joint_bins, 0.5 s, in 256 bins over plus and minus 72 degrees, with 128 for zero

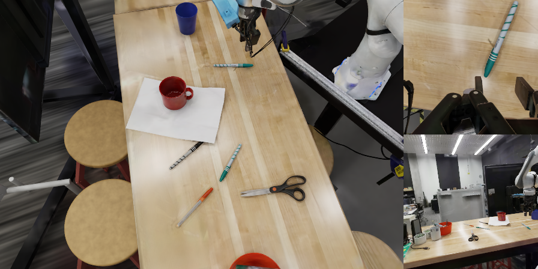R joints -23 -13 -30 -150 -2 136 154, 261 -315 114, 4 10 -99, -42 -90 -11, 45. Camera 863 129 896, -30 -33 -89, -74 67 0

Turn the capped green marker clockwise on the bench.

done
